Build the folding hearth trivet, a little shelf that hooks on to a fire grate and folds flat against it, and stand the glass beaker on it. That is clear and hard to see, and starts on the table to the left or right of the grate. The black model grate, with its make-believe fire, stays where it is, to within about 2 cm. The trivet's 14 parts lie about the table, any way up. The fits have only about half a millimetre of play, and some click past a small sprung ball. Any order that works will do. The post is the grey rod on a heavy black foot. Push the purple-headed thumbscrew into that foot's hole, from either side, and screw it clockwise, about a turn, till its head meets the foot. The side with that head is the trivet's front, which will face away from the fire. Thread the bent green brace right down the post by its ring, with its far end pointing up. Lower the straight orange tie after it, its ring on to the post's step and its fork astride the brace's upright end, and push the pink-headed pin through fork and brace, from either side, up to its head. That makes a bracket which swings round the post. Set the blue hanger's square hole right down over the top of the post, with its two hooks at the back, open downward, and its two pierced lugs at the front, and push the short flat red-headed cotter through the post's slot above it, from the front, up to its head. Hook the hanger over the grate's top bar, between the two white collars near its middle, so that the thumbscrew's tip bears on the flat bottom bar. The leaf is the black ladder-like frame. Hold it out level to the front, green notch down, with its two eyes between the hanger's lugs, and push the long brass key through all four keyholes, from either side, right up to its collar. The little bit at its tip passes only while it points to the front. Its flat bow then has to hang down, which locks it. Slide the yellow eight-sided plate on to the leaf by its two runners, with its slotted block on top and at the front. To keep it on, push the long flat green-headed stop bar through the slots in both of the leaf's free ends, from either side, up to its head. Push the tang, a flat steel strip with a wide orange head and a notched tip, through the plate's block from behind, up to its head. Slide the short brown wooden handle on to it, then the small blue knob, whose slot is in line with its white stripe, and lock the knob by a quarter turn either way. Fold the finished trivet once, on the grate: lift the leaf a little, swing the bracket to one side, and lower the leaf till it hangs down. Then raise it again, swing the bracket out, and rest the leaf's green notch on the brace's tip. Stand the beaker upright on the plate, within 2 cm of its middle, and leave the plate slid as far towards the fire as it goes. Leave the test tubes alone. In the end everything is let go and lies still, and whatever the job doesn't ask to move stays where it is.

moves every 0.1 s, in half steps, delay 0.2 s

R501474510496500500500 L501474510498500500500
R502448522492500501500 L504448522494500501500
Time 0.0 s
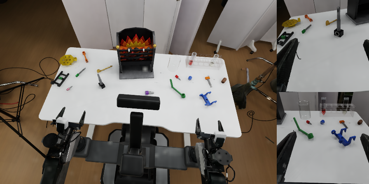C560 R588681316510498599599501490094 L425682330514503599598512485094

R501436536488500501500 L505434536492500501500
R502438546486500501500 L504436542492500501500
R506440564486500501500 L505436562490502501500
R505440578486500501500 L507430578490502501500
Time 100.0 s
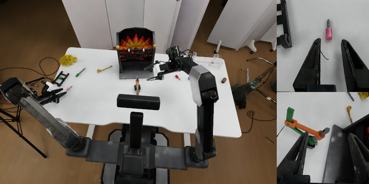C560 R514678382411545500477453585058 L385720379553546571580501440030

L498504500
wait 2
L509508507
L517512515500500498500
L523512514
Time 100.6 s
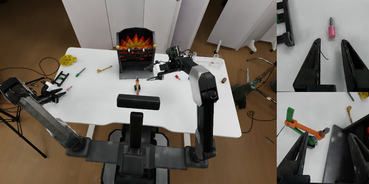C560 R514678382411545500477453585058 L384721380552546572580502440030

L523510510
L517508511
L515508511
L513510511
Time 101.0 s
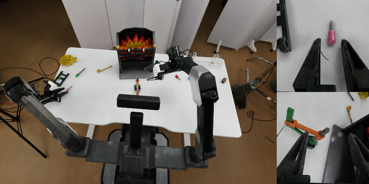C560 R514678382411545500477453585058 L388722383553546572580501440030

L515510511
L513508509
L510504505
L506502501
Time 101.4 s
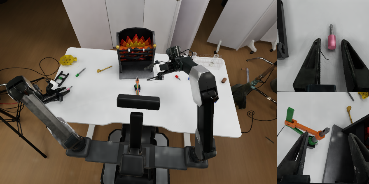C560 R514678382411545500477453585058 L389724384553546572580501440030

L504502502500500498470
L504502502500500498470
L504502500498500498485
L504502500498500498491
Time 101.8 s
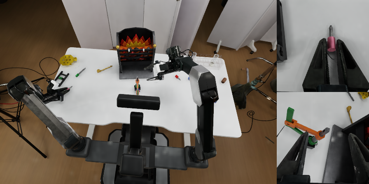C560 R514678382411545500477453585058 L389724385553545572580501440010

L502500500500500498491
L502500500500500500491
hold
hold
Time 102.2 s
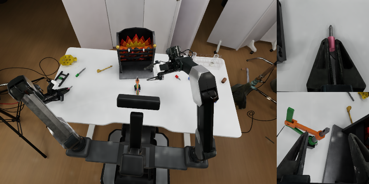C560 R514678382411545500477453585058 L390724385553545572580501440010

hold
hold
R489504487507496491500 L518482496500506500491
R478506474515494483500 L536462493502510500491
R471502466514492481493 L557462491504516500491
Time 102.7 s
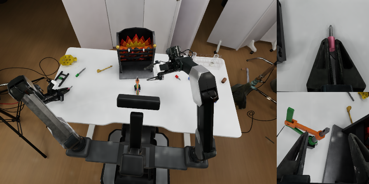C560 R514679382412547501475452584058 L391724384554546571580499439010

R473500466514492481493 L567470490506518501491
R477504470514494481500 L575482487506520499491
R484500479509496489500 L547488492504514500491
R488498479509496489494 L547486492504514500491
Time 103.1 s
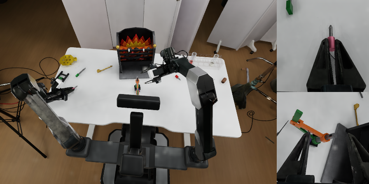C560 R509681376420560503464448578052 L403719382562544565572499431010

R490508479513494483494 L559484491504516500491
R486508473514492481500 L575482487504520500491
R486502479509494489500 L549486492504512500491
R490500481509496489495 L549484492504512498491
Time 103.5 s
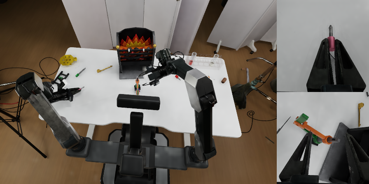C560 R506682372427568506456446572046 L415717379569544558565500424010

R492504483513496485495 L561484489504516498491
R490506475515492483500 L575482487506522499491
R490504481509494489500 L549486492504514500491
R495504484509494489494 L549486492504514500491
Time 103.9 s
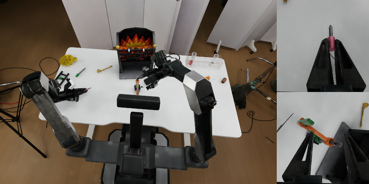C560 R504683369433574510448445566042 L426715377575542551557500418010

R497506484513494485494 L561486489504516500491
R494506480517492482500 L577484485506520499491
R494502482511494489500 L549488492506514499491
R497502486509494489495 L547488492504514502491
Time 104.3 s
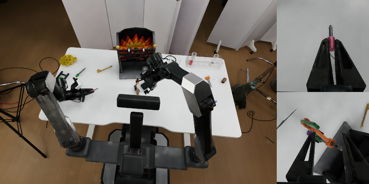C560 R503684367440579514440445558036 L438713375580541544548500412010

R499506488513494485495 L559486491504516500491
R497506484515492483500 L575482485506522499491
R495500486509494491500 L551488489504514500491
R497500488509494491495 L549486492504514500491
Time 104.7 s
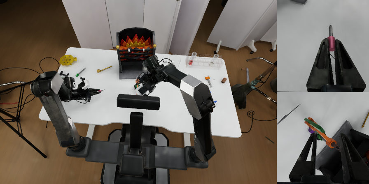C560 R503686364448583519433447551032 L449711373584540536539500408010

R501504492515494485495 L561486491506516499491
R499506488517492482500 L575482487506520499491
R499504488509494489500 L551488489506514499491
R499502490509494489494 L551486491506514499491
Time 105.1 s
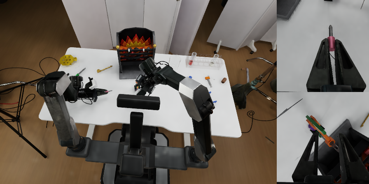C560 R503687363455586525426449543027 L460709370588540527529501404010

R501504492513492485494 L562486493504516498491
R499504490515490485500 L575484489506522497491
R499502492509494491500 L550486496506514499491
R499502494509494489500 L552486495504514498491
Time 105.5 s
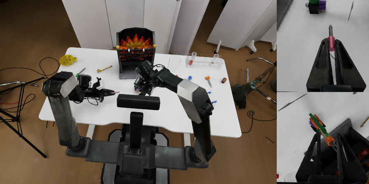C560 R503688362462588530419453535022 L471707368591538518519502402010

R502502496513494485500 L558486493504514498491
R499502494513492487500 L561486491506516497491
R497500494511494491500 L550488494504514498491
R500502498511494489500 L540490498504510500491
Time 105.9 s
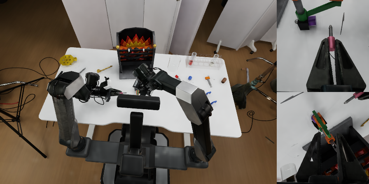C560 R503688361469588536413458527022 L483705365592537509509503400010

R500504496509494489500 L534494501504506500491
R498504496507494489500 L528494502
R498504498507496491500 L522496502
R500504498505496493500 L518494502502502498491
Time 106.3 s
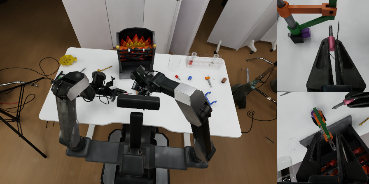C560 R503688361473587541410462521022 L488705365592537506505504400010

R500502498505496493500 L518494502
R500504500503498494500 L514494505
R500504498511494487500 L506494503
R502506500520488476500 L502496504
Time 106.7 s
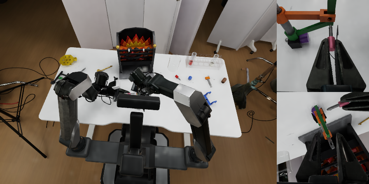C560 R503688361477586545407467517022 L491704365593537505504504400010

R498506496522486472500 L500496504
R498510496522486472500 L500496504
R496510498522486472500 L500496504
R498508500522488472500 L500496504
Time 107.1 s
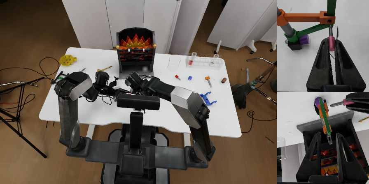C560 R503688361487582556402481506022 L491704365593537505504504400010

R496508500518490474500 L500498504
R496508498514490479500
R496508498507494487500
R498506498
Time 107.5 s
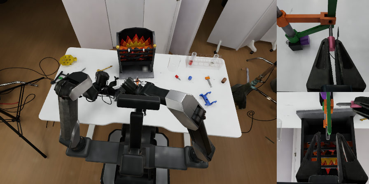C560 R503689361497575566400499497022 L492704365593537506504505400010

hold
hold
hold
R503512510500502500500
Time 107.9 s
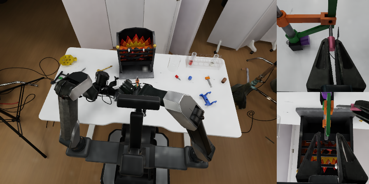C560 R503689361498574567400501496022 L492704365593537506504505400010

R502518518
R504522520500504502500
R505518516
R505516512
R501514512
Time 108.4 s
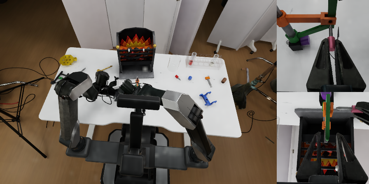C560 R503692364498574568400500497022 L492704365593537506504505400010

R503516512
R503514512
R503514512
R503510508
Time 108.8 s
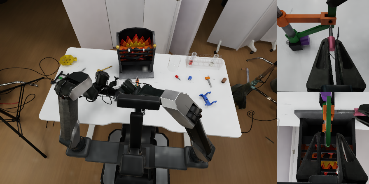C560 R503694366498574568400500497022 L492704365593537506504505400010

R502506504
R502502502500500500478
R502502502500500500478
R502502502498500500491
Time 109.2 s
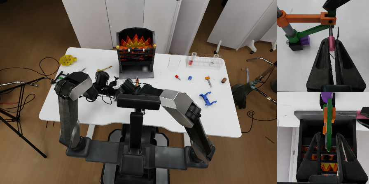C560 R503695366498574568400500497007 L492704365593537506504505400010

R502502502498500500495
R500500502500500500495
R500502502500500500495
hold
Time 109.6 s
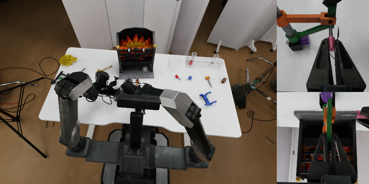C560 R503695366498574568400500497006 L492704365593537506504505400010

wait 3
L502500498499500494491
L502502498499500488491
L503508494497500490491
L504510496
L508502497
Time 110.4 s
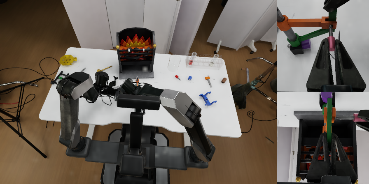C560 R503695367498574568400499497006 L493704365595531506505505400010

L510498499500500500491
L514498499
L516500501
L512502499
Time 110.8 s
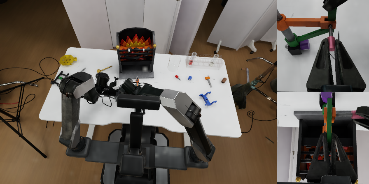C560 R503695367498574568400499497006 L494704365595531506505504400010

L506502499
L504500498
hold
hold
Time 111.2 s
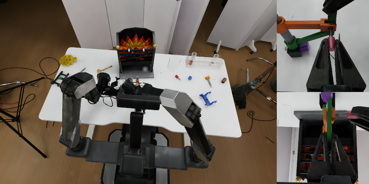C560 R503695367498574568400500498006 L495704365595531506505504400010

hold
hold
hold
hold
hold
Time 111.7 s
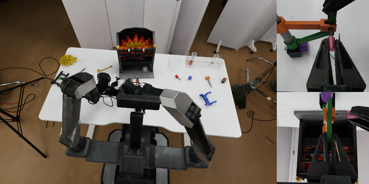C560 R503695367498574568400500498006 L495704365595531507506504400010

L506500501
L512498501
L514498501
L514498501
L512498503
L512498503
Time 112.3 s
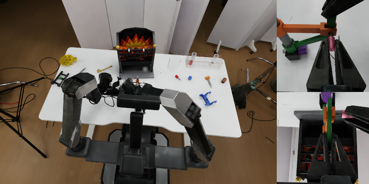C560 R503695367498573568400500498006 L498704365595531506505504400010

L512498503
L512498501
L508498501
L506498499
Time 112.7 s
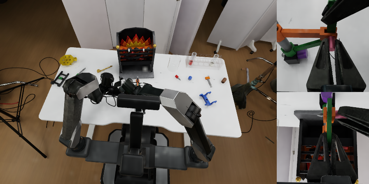C560 R503695367498573568400500498006 L500704366595531506506504400010

hold
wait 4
L502500500500502500518
L500502498500500500518
L472492497500500500513
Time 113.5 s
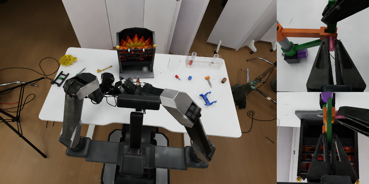C560 R503696367499574568400500498006 L501704366595531506505504400013

L440486499
R502500500500500498517 L423472513504496496529
R504500500500500498517 L426462525507496489529
R504498502502502500513 L440472523505494492516
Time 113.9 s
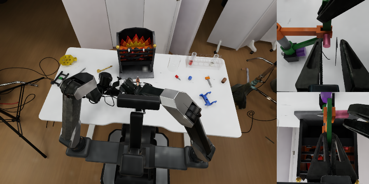C560 R503696367498574567400499497008 L494700365596529504503506400038

R505468486 L442470529507494491507
R503444468 L439462532511496487506
R525458462504510502500 L454474526507496491500
R549478466504520504500 L475492514504496498500
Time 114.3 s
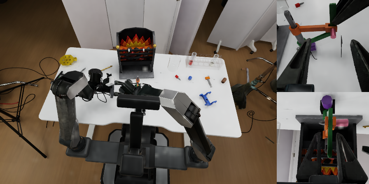C560 R503696363500576565400502498021 L484694369598521505503511401059

R556498473500518498500 L490500503
R563506482500520496500 L492502503
R569508486502524498500 L492502503
R579512485502526498500 L492502503
